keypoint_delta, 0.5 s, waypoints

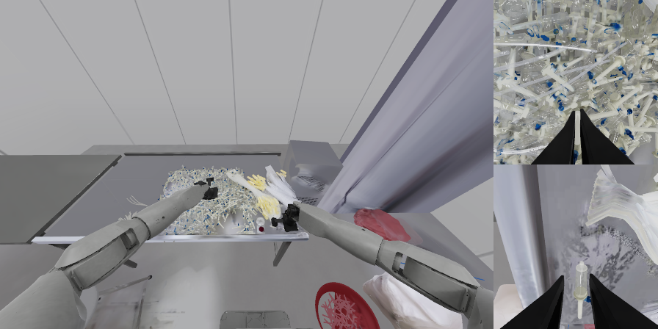R 245 853 362, -2 100 -1, -3 1 100, 29. L -216 790 553, 16 90 41, 98 -18 2, 6. Base. Camera 877, 0 67 74, 100 0 0

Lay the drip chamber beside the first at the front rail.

R501423500447498523459488532 L505431474524458550536458557
